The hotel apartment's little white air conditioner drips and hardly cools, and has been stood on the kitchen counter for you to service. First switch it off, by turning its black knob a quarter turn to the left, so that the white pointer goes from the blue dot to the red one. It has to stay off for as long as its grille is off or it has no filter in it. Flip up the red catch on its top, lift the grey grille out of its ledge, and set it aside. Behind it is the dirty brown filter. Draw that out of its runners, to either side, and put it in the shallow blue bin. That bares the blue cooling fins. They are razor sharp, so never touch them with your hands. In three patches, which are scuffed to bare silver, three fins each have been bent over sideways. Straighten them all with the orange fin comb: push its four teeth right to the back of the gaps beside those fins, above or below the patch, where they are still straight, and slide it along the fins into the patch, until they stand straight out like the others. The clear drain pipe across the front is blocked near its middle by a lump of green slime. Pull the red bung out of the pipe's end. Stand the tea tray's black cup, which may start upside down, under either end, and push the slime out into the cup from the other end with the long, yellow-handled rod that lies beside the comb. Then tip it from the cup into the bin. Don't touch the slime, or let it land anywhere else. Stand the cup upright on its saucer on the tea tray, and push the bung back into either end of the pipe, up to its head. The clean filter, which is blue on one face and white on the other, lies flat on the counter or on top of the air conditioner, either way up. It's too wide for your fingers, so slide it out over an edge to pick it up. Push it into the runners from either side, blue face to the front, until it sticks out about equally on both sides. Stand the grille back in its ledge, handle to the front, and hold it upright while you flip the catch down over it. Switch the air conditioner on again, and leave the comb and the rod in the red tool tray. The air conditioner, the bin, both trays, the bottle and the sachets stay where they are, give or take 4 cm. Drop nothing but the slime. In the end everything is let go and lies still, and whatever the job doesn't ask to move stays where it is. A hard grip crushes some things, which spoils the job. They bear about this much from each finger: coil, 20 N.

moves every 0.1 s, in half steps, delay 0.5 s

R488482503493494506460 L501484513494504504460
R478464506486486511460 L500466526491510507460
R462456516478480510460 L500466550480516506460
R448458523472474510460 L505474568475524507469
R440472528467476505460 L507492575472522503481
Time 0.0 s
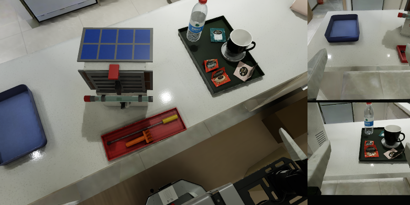C568 R592617282462499592592504538100 L439622210459508591591497541099

R433480528471476502461 L512504577472522503492
R458488525478488501476 L514506558481518505500
R454490526480488502494 L526508561485522504500
R442488527476486505500 L513508565484516506500
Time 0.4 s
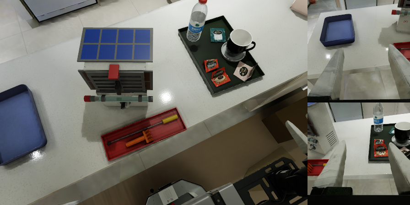C568 R587612284454507588588514545047 L440618217467515593595504532050

R439490526476484505500 L515512565482516507500
R437490525478488506500 L517514566483514508500
R434490526478490506500 L519514572487514510500
R424490524478486506500 L522520575486514511500
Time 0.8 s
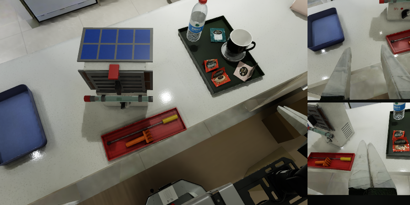C568 R576609289442521579581525553000 L442619230480529594598511517037

R452492516485492504500 L513514549492508508500
R451494513487492505500 L515516546493508506500
R438494512482492507500 L518520554493510510500
R421500516477490507500 L523530567490512513500
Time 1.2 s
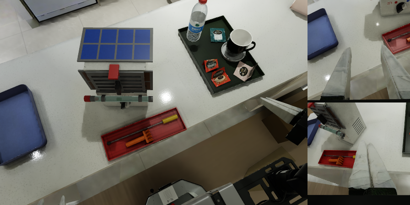C568 R565608294435531570576536554000 L446621242488538592598517506037

R443500510485492504500 L516522548492508508500
R443500506487492505500 L517524547494508508500
R434500502482492507500 L521528553495510511500
R420504502480490506500 L526540561493512512500
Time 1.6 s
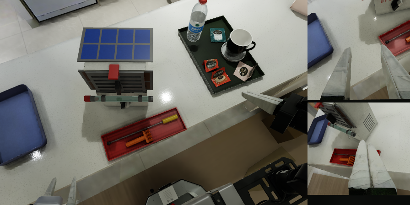C568 R554607297431537562571545553000 L449625252492543590597523497037

R445504502485492504500 L518528545494508508500
R443502501487494505500 L518526545498506510500
R434502502484496506500 L520528554499508513500
R420506502482494507500 L527540562496510514500
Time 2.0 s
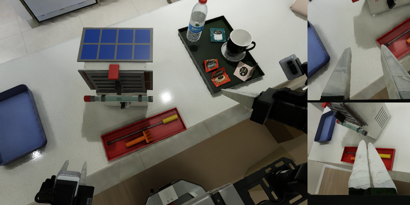C568 R542608299426541554567554551000 L453630261496548588595529489037

R445506502485496504500 L518530545498506510500
R445500506486498507500 L517524547502506510500
R433496512484498511500 L518524558506506511500
R420500518482498512500 L522532569505508513500
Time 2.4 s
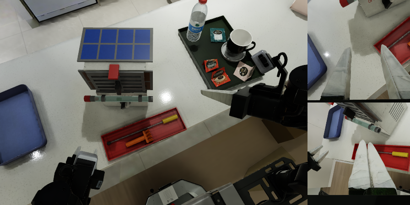C568 R530609299423544545563562547000 L457636270498550586592536482037

R444502513486498507500 L516524548502506510500
R449498521488500508500 L514522548507504509500
R443496532486504511500 L516522557510506513500
R432500540483504514500 L521534566509508515500
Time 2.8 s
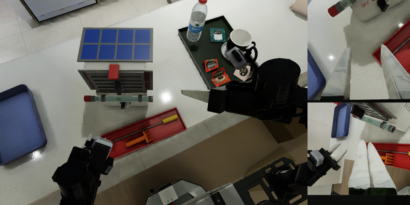C568 R519610300420546539559570540000 L461642280499551586587543476037

R450504529487502510500 L514526548505504509500
R453508528488502508500 L517530540505504509500
R448512525487502510500 L520534539507506509500
R448514525488502508500 L523542536505506509500
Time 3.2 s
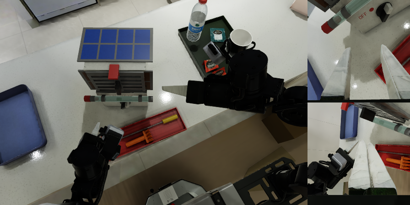C568 R507611303417545534555577533000 L464647290499548588582550473037

R456520520489500506500 L518540530503504508500
R473506512494500504500 L511520520504502506500
R478506506495500502500 L508514512
R480506500495498502500 L509514510503502503500
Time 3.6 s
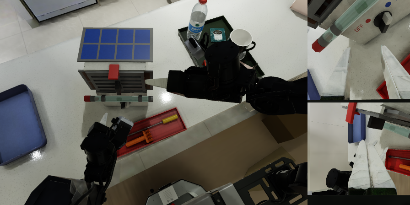C568 R496612308415542531550583524000 L468653299500545589577557472037

R480508500495498502500 L509518508
R484512497495498502500 L507516505499502502500
R484508497 L507512505
R484504497495500502500 L506508507501502503500
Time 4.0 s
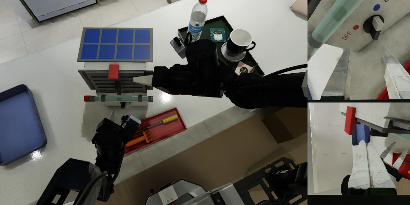C568 R489616311414542529548586519000 L471660303500544590573561470037

R484504497 L506512507
R486504498497498503500 L506512507501500503500
R490504498 L504506506
R496500500 L503502503
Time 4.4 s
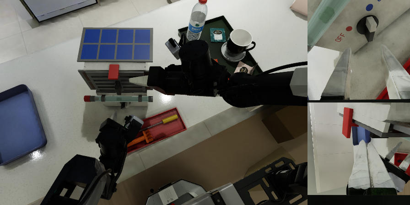C568 R486618312414543527548586516000 L473663304501544590572562469037

R498494499 L498498504
R500494500 L498498504
R500494500 L498498504
R500494500 L498498504
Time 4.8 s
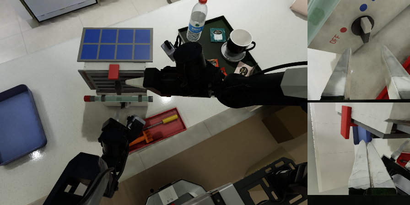C568 R484620311413543525547587515000 L474665304501545589571563468037

hold
hold
hold
hold
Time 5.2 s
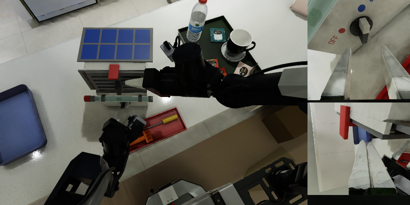C568 R484620311413543525547587514000 L474666304501545589571563468037

L497510516
L497520531
L500526539
L500526539
L500514526500500500471
L498506510500500500471
L499500502500500500483
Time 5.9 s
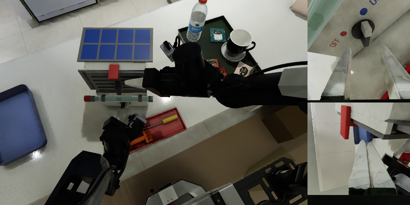C568 R484620311413542525546587514000 L474666307501543590571563469037

hold
hold
hold
L500502500499484462504
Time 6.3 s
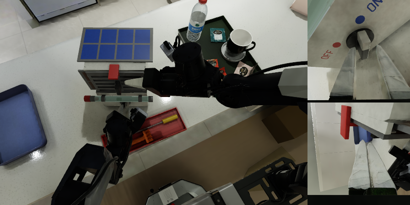C568 R484620311413542525546587514000 L475670313501543590571564469018

L500502500499464423500
L500500500499458408500
L500500500498458410500
L500500500498458410500
L500500500497458411500
L501500498498458410500
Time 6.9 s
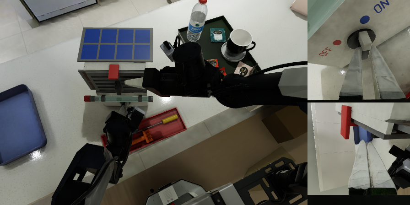C568 R484620311413542525546587514000 L475670313501543590584549476011

L499498497498456410500
L499498497498456410500
L498498499498458410500
L498498499498476449523
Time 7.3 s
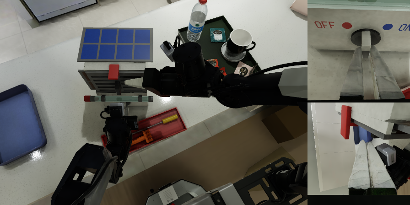C568 R484620311413542525546587514000 L475670313501543590599484506011

L496498498499492487522
L496496500500498500515
L497494501
L499494502
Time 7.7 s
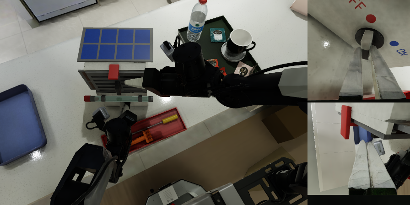C568 R484620311413542525546587514000 L475670313502544590561428534012

L499494502
L497496501
L500484476
L502470451
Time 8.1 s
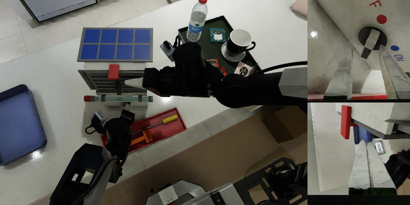C568 R484620311413542525546587514000 L475671312502545589548421538033

L501456442503504508500
L501448448506508520500
L502452466507512529500
L502456481508512532500
L499454493510512533500
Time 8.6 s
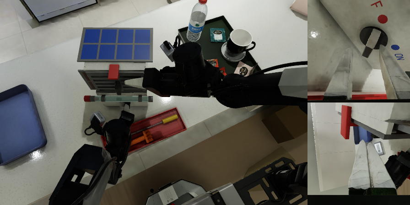C568 R484620311413542525546587514000 L474670310501545589548421539033

L498452495510512533500
L496448498512512533500
L497446501512512533500
L501446503512512533500
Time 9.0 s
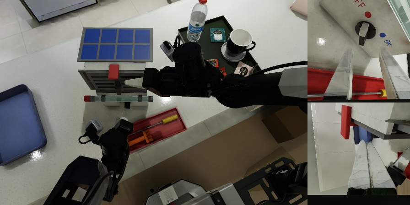C568 R484620311413542525546587514000 L473662302499542591561429534033

L504446506512512532500
L507448505512512532500
L508450506512512532500
L511450505512512532500
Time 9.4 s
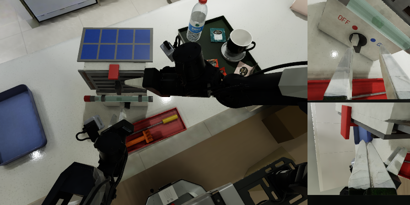C568 R484620311413542525546587514000 L472653302498536593580444523033

L511448505512514532500
L510448502512512532500
L507450499514510532500
L506458496512508527500
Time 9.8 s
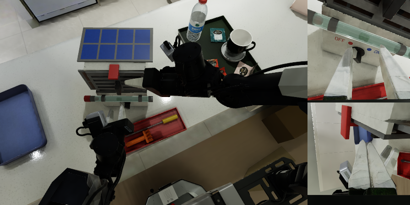C568 R484620311413542525546587514000 L472645303498529596593465513033

L505466493508508521500
L505480493503504512500
L503488497
L503496497
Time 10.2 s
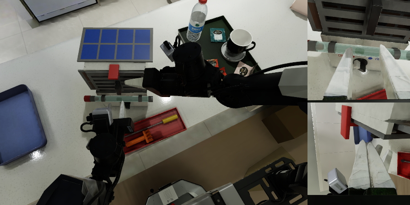C568 R484620311413542525546587514000 L473637304500522598599488503033

L503496497
L503496497
L503496497
L501496498
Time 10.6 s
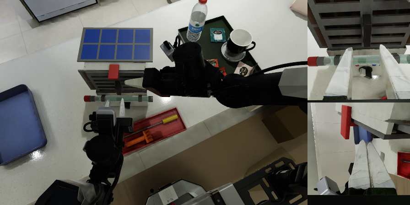C568 R484620311413542525546587514000 L474632304501517598600500499033

hold
hold
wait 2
R479502508499500497500 L499506523
R461502516 L497510547
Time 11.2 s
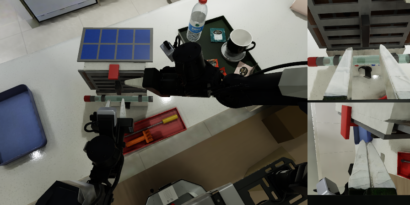C568 R484620311413542525546587514000 L474631303501517598600500499033

R449502517 L498514560
R451508513 L498524560
R468506508 L498520539497498501467
R486502503 L499512517498500499467
R496500500 L500510504498500499480
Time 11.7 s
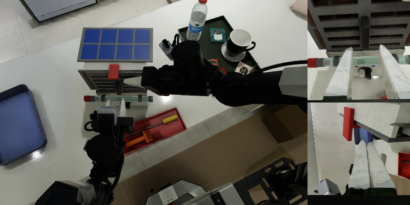C568 R482619312413542525546587514000 L475631305502517599600500498033

L498510504498500499489
L498510504498500499489
L498510504498500499489
R499476493 L498510504
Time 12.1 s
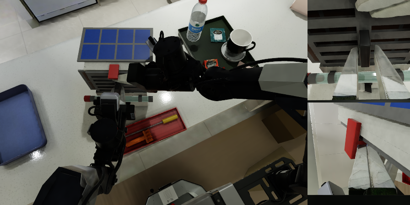C568 R475620314413544524548587514000 L475632313502517599600500498016

R498454488 L499510502
R500438496 L499508502
R499428508 L499508502
R500440526 L499508502
R501456538 L499508502
R509476545 L499508502
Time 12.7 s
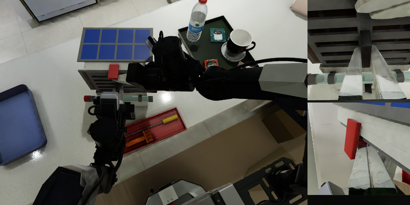C568 R475620314414545525549586513000 L475632313502516599600500498012

R511490544 L499508502
R531502514 L499508502
R550504489 L499508502
R566504470506500496500 L499508502
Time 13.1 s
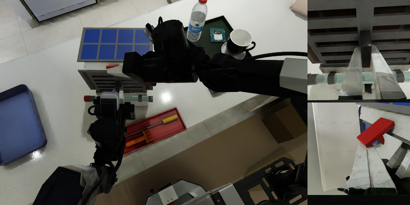C568 R474608314413543523547587514000 L475632314502516599600500498012

R569498462512496497500 L499508502
R559498469521488496530 L499508502
R549498478528484495530 L499508502
R540500489533484495521 L499508502
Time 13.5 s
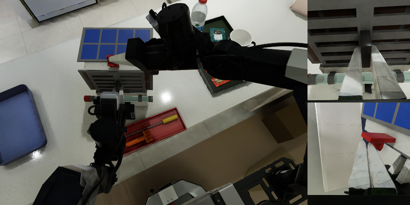C568 R477605319413542524546588514000 L475632314502516599600500498012

R537506490533482495505 L499508502
R538512493533482495500 L499508502
R541520496533482495500 L499508502
R544532499531482494500 L499508502
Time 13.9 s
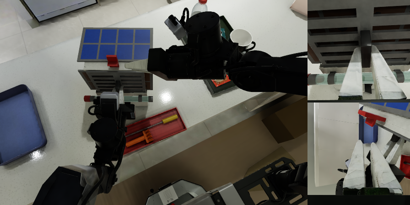C568 R487603313412540524546584528017 L475632314502516599600500498012

R547540503531482494500 L499508502
R547546507530482496500 L499508502
R548548510530482496500 L499508502
R545552513529482498500 L499508502
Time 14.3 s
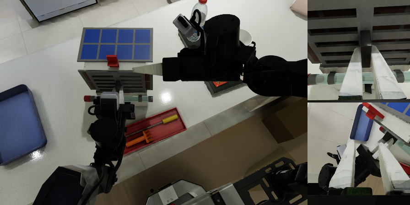C568 R493602311409536522542573555030 L475632314502516599600500498012

R542552514528482497500 L499508502
R534554517529482498500 L499508502
R526556520529482498500 L499508502
R513556525529482499500 L499508502
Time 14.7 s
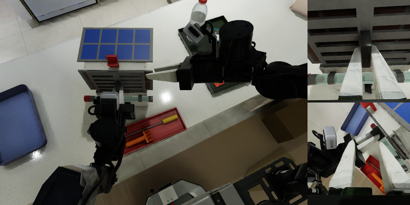C568 R501608311407533516533556576030 L475632314502516599600500498012

R501554527524484500500 L499508502
R499542522516490498500 L499508502
R497536516514492497500 L499508502
R498526514515492500500 L499508502
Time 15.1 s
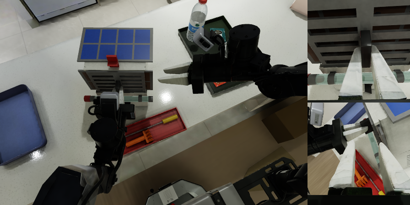C568 R507614314405529510520535592030 L475632314502516599600500498012

R499524513514494502500 L499508502
R500526511509496500500 L499508502
R499522506509494500500 L499508502
R505522502509494500500 L499508502
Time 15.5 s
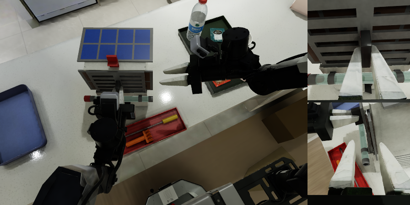C568 R507623317404528505511519598030 L475632314502516599600500498012

R509520504511494500500 L499508502
R513520501512494498500 L499508502
R511520500505498498500 L499508502
R507514499 L499508502
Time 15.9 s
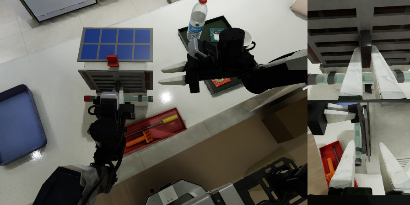C568 R506626319404526503506509599030 L475632314502516599600500498012

R505510498 L499508502
R505510498 L499508502
R505510498 L499508502
R504510500 L499508502
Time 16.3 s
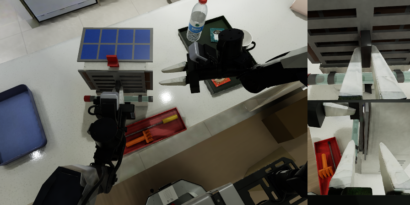C568 R507628320403525501501499600030 L475632314502516599600500498012

R503506499 L499508502
R503504499 L499508502
L499508502
L499508502
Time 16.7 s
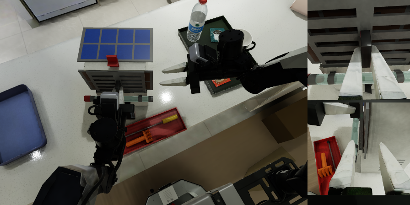C568 R507628320403525502501499600030 L475632314502516599600500498012

L499508502
L499508502
R476506500 L500494500
R454512500 L503480499
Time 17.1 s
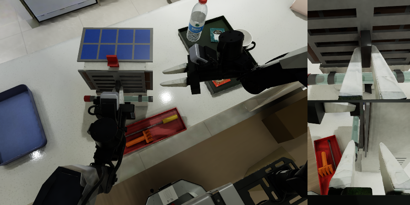C568 R508629320403526502502500600030 L475632314502516599600500498012

R440516498 L503472499
R441514496 L505466498
R463506499502500501470 L502464495
R483500499502500501470 L501462492
R495496502501500503483 L500462474507500499490
R496494500 L499464458507500499490
